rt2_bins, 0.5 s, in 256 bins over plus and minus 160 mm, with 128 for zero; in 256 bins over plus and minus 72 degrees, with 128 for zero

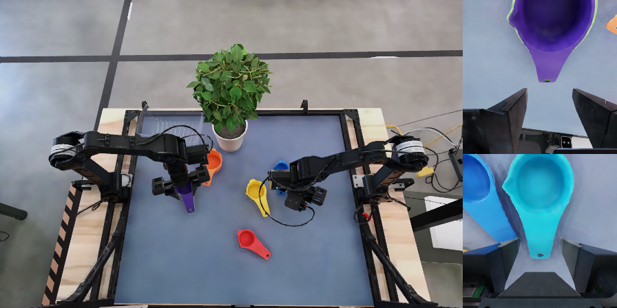R 8 -194 36, 3 -3 -100, -42 -91 2, 54. L -23 192 105, -38 -10 -92, 29 -96 -1, 46. Camera -292 27 1025, 42 1 -91, 1 -100 -1

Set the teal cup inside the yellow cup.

0 128 128 123 128 128 128 221 128 128 128 128 128 128 108
